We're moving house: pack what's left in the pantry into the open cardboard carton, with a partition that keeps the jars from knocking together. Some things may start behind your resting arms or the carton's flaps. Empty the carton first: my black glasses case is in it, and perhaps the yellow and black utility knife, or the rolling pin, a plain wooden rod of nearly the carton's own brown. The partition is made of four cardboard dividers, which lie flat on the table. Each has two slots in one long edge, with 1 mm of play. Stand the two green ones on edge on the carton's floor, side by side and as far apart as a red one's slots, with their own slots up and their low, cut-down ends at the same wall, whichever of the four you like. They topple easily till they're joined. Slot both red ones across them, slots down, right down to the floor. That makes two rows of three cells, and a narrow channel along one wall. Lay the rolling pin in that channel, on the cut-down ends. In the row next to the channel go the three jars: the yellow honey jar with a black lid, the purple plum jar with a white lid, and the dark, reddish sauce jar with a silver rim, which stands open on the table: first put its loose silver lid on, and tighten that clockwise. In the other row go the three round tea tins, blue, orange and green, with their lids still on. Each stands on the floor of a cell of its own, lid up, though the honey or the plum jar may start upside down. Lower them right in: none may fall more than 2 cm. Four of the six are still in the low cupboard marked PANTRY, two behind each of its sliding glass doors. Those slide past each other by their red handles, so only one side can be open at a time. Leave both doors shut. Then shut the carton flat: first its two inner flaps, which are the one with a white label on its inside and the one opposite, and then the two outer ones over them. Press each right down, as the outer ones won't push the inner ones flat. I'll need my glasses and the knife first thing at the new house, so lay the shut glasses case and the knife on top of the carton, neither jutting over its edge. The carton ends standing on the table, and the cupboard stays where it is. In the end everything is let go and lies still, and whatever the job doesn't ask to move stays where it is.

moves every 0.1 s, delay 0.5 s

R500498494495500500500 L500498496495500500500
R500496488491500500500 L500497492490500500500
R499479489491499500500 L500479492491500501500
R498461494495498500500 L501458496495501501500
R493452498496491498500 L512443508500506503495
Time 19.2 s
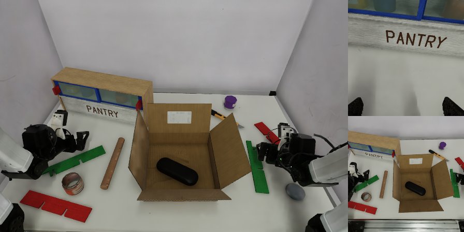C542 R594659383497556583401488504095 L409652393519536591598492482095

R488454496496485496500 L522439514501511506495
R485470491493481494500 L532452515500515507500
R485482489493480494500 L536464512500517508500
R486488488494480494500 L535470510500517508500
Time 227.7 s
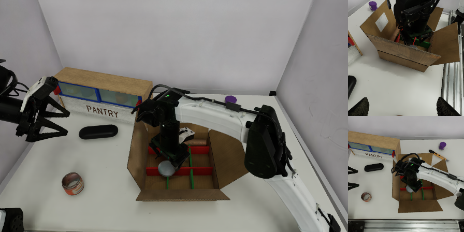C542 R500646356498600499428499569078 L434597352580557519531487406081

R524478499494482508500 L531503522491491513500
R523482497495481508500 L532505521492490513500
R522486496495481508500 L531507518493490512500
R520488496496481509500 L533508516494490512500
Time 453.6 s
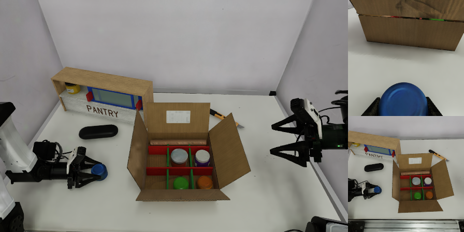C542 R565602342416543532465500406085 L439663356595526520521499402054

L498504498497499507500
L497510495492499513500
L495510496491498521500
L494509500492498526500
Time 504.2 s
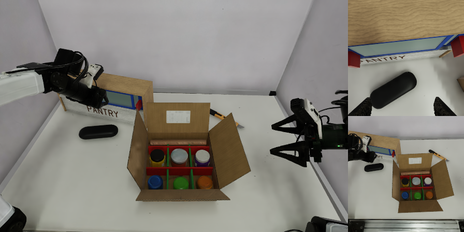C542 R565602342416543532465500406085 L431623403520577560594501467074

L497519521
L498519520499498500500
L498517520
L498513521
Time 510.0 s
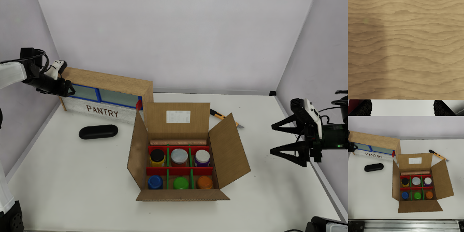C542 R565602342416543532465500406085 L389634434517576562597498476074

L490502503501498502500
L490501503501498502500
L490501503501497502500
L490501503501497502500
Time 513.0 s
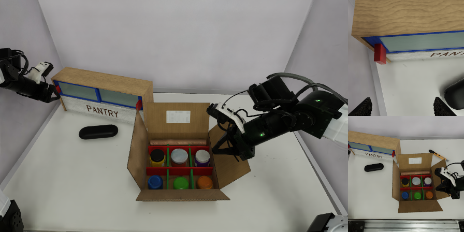C542 R525610337429570505463468413000 L383627417518576562594505467074

R464482494501511507500 L556487450496522489500
R458480487500511508500 L558488443496524488500
R466481493501509508500 L553490451496520489500
R477481503502510508500 L547492459495517489500
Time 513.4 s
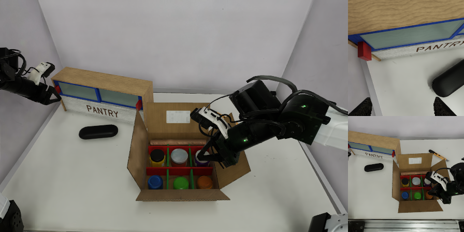C542 R516610332430571505460466415000 L388624412524576561591504459074

R477481501502511509500 L548491457496518489500
R469480490501511509500 L551491449496520487500
R461481478499510510500 L555486439497523486500
R468482487500509509500 L550486447497520487500
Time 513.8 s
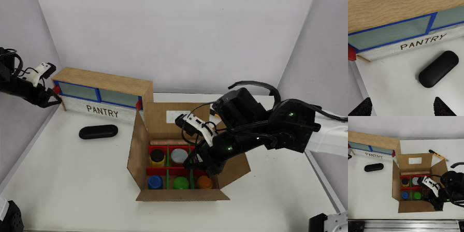C542 R506610324429571504458462418000 L394620402534574558585503447074

R478482500501510509500 L544490458496516488500
R478481499501512510500 L544493455495517488500
R472481487500513510500 L547493446495519486500
R465483475499514511500 L552488436497522485500
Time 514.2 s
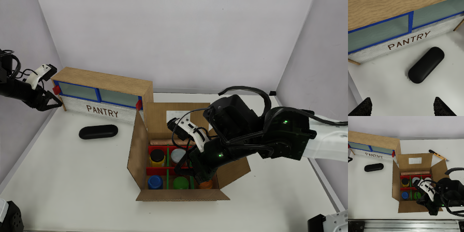C542 R501610321429570506454460420000 L398618397540573555580501440074

R471484484499512510500 L547487444497519486500
R474488488499516510500 L548485444498519485500
R476490487499519510500 L548488442497520484500
R473494479499521509500 L550489435497521483500
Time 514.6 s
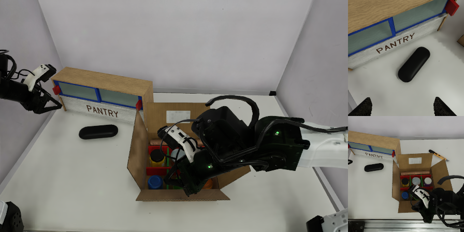C542 R495610314428569508451457424000 L403615390548571552573501432074

R477492483500516509500 L544490444496518484500
R483498493502519508500 L544487443498518484500
R488502499504521507500 L544488441498519483500
R490508497506523506500 L546488435498520482500
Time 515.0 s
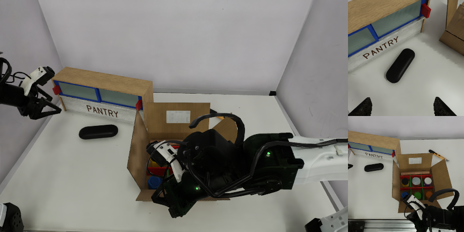C542 R490612305428568511446454430000 L408610380556566550565502424074

R495520496509522502500 L546485431499521480500
R501525505511523500500 L546483429500521479500
R504519513512522501500 L542487437498519480500
R510520520515522501500 L539489440498516481500
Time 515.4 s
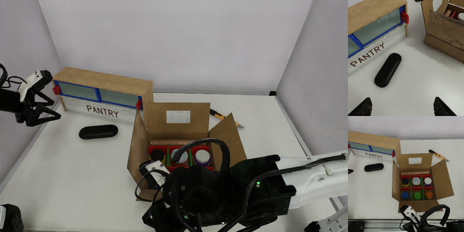C542 R486616297430569518438454436000 L414607371564561546556503417074

R515522523518523500500 L535490443498514482500
R519523527521523499500 L531493451496512484500
R521522529524523499500 L527494461494510485500
R524516531526522499500 L523496471492509486500
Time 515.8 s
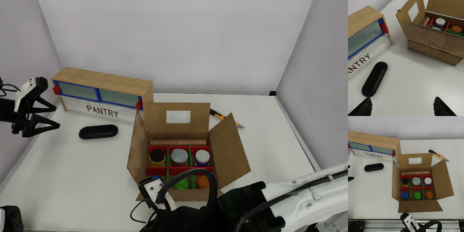C542 R485624293435570530430459442000 L420604359573555542546506411074

R525510531527521499500 L521499474491508487500
R525504530527519500500 L520500475490508488500
R526501529528517500500 L520500475490508488500
R526499526528514500500 L517499477491506489500
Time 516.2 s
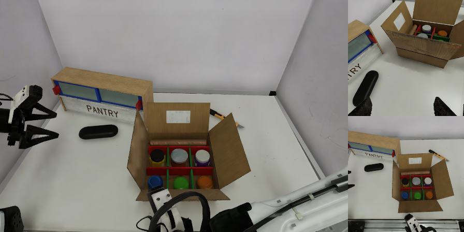C542 R489633296444568548420470449000 L424601350578549540540511409074

R525496523528512500500 L514496482494505491500
R521496518525510500500 L509494488496503493500
R518495515522508499500 L505494494498502495500
R512487519517503498500 L502497498499500497500
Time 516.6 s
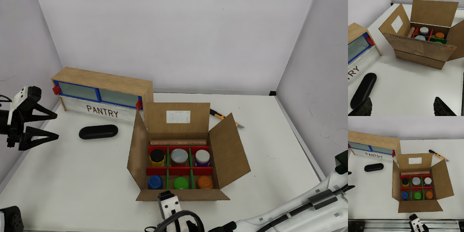C542 R495640304457558569411483458000 L425602348580547537538507408074

R508479524513500496500
R506471532504498493500 L499500502
R503460538495498493500 L499501502
R501459542487498494500 L499501502
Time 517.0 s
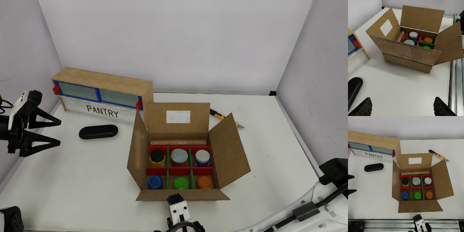C542 R499642308463548580408491463000 L429601343585543531534500406074

R499463541483496493500 L499501502
R497474527487496493500 L499501502
R497483527489495493500 L499501502
R497488531491496494500 L499501502
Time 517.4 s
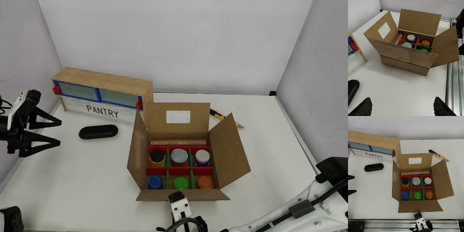C542 R502640315467548581407499463000 L429601343586541530534499406074

R497488532492496496500
R497489540493499498500
R495494540494498498500
R495497535496498498500
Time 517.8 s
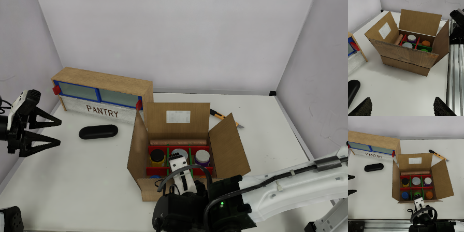C542 R501633327469562572407496464000 L429601343586541531534499406074

R494506537496499498500
R493513536497499498500
R491511532498499500500
R490514532500500502500
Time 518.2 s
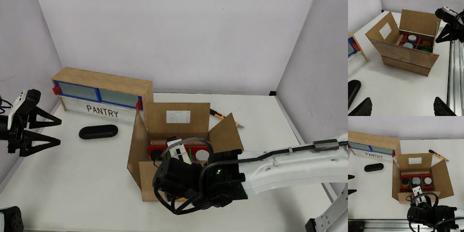C542 R501632337470571564407494463000 L429600343586541531534500406074

R489512529502500503500
R488508525504501504500
R491510520505501503500
R494510516505501503500
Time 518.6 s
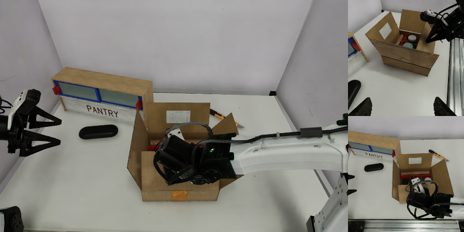C542 R502638347475578558406496465000 L429600343586541531534500406074

R497511513505501502500
R500511512505502501500
R502510510504502499500
R503508508504501499500
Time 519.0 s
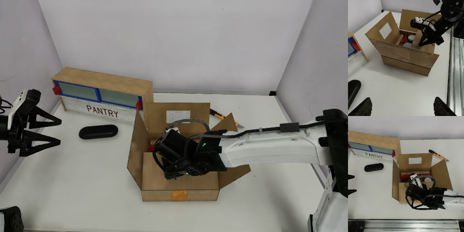C542 R501644353475579555406495466000 L429601343586541531534500406074

R504507507504501498500
R505508507503501498500
R505508507503502497500
R506508507503502497500
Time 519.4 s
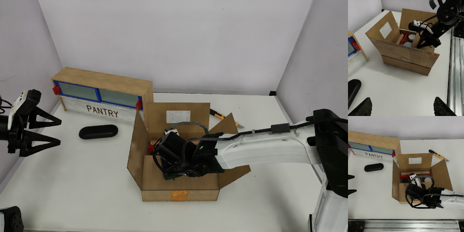C542 R500647354474579556406494465000 L429601343585542531535500406074

R505506507503502498500
R505505507503502498500
R505505507503502498500
R505505507503502498500
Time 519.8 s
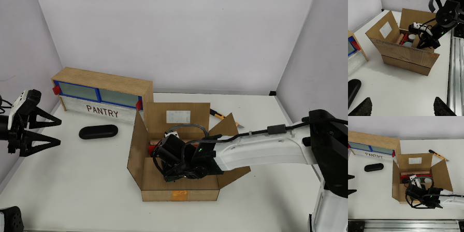C542 R501650354475580555406495465000 L429601343585542531535500406074

R505505507503502498500
R505505507503502498500
R505505506503502498500
R506504505503501497500
R506504504502501497500
R506505502501501497500
R506504501500501497500
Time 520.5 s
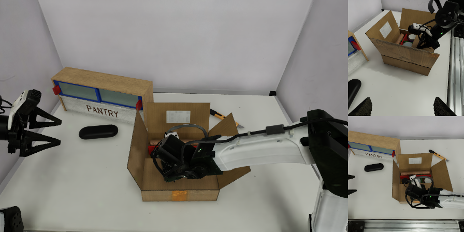C542 R500650354475579555406494465000 L429601343585542531535500406074

R506504500500501497500
R505504500
R505504500
R505504499
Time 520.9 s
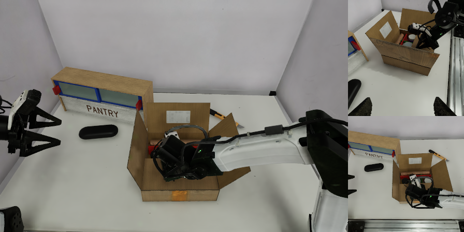C542 R500650355475578557406495466000 L429601343585542531535500406074

R505504499
R505504499
R505504499
R504504499
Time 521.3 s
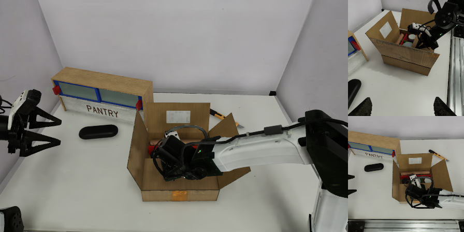C542 R500650356475577558406495466000 L429601343585542531535500406074

R504504499
R503503499
R503503499
R503503499
R503503499
R503503499
R503503499
R503503499
R503503499
R503503499
R503503499
R505495499500499497500
R507487499500499495500
R507478499500497494500
R504468498500496494500
R495459503499491495500
R485450507499486498500
R474442516498481502540
R465439521497478505540
R463441524496474506540
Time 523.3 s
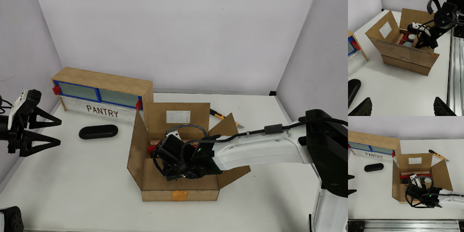C542 R503650356480579558406502466000 L429601343585542531535499406074

R464443524495472506537
R468442525495469507532
R471439527496467509516
R476437528497465511500
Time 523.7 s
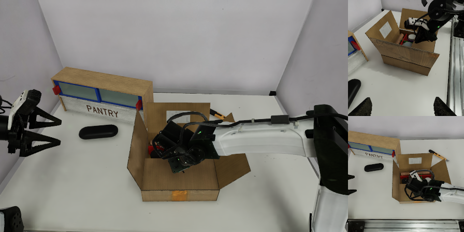C542 R507644360488584553410513459024 L429601343585542531535499406074

R480436528499464512500
R484437526501463514500
R488438523502462515500
R494442520503462516500
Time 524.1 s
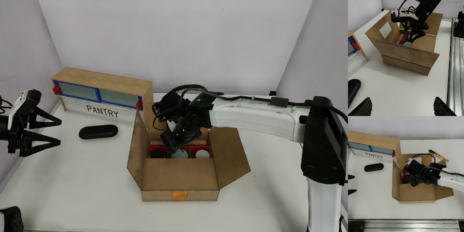C542 R504634372483590540422512439074 L429601343585542531535499406074

R498444519504462517500
R492452508505469516500
R495456507506470517500
R499459506506470518500
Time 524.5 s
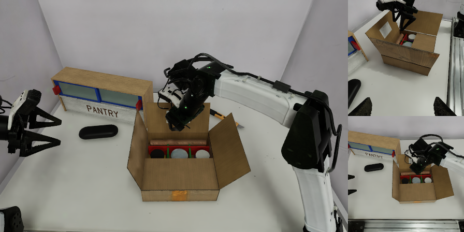C542 R507625385473592528439506421074 L429601343585542531535499406074

R494458505507473519500
R502460512509475521500
R507464513510476521500
R501462510511477521500
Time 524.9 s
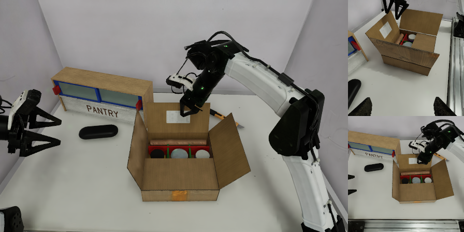C542 R515620393464592516458500409074 L429601343585542531535500406074

R499466514513480521500
R497471512512483520500
R495473511511485519500
R489471509512487519500
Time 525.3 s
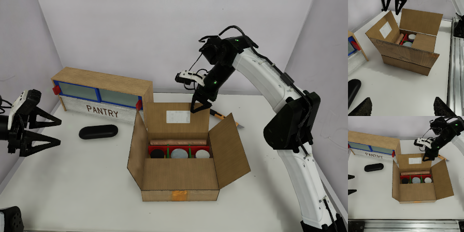C542 R521620397457590507474495404074 L429601343585542531535500406074

R486475510511490517500
R483475509511492515500
R480475509512494514500
R479473510513495514500
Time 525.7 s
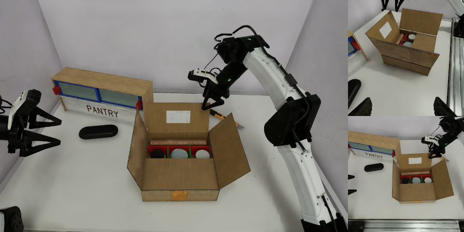C542 R529621403449586503485494401074 L429601343585542531535500406074

R478469510514496514500
R478454511517496515500
R478447509518497515500
R479446506517497515500
